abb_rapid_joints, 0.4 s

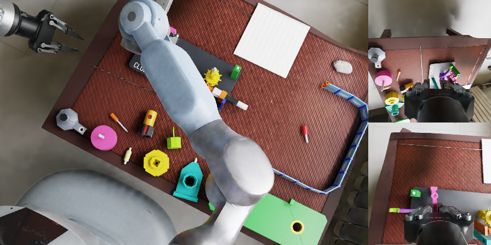R joints 4 84 -50 63 130 -34 72, 585 47 75, 25 1 -97, 6 -100 1, 10. L joints -69 -32 132 -108 131 2 -22, 447 208 191, 27 -50 -82, 96 5 28, 27. Camera 266 -169 1118, 13 7 -99, 45 -89 0
T_ROB_R: MoveAbsJ [4.3,83.6,-50.3,63.0,130.3,-34.1,72.0], vmax, fine, tool0;
T_ROB_R: g_MoveTo 10.0;
T_ROB_L: MoveAbsJ [-68.8,-32.5,132.2,-107.8,130.5,2.1,-21.8], vmax, fine, tool0;
T_ROB_L: g_MoveTo 26.7;

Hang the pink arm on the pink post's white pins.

T_ROB_R: MoveAbsJ [7.8,84.3,-57.8,60.3,133.7,-31.8,66.7], vmax, fine, tool0;
T_ROB_R: g_MoveTo 0.0;
T_ROB_L: g_MoveTo 27.0;
